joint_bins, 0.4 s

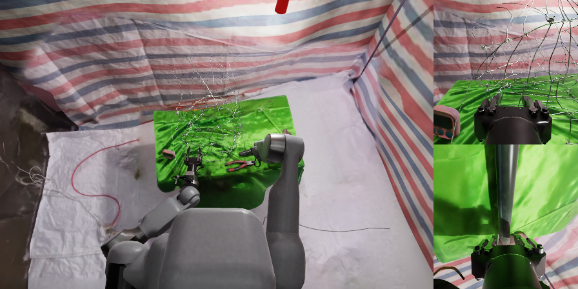R joints 31 82 -146 72 62 -37 0, 610 -401 22, 47 -55 -70, 88 32 35, 35. L joints 55 -66 21 -93 -31 -2 -45, 549 93 74, 97 -2 -26, -2 -100 -1, 47. Camera 67 -32 1264, 38 0 -92, 1 -100 0

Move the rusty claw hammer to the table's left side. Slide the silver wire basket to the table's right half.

132 128 128 132 128 127 128 0 128 127 128 129 129 127 128 11
